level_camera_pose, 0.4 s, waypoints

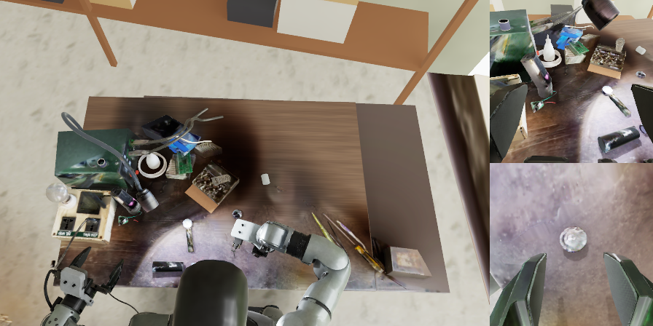R 58 1084 214, -13 99 5, 40 1 92, 43. L -317 927 154, 35 27 90, 93 -5 -35, 82. Camera 1145, 1 92 40, 100 -2 0
R514771304487599505540501592043 L421732288535527590593495465082

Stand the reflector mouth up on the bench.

R514782303481598507540501592043
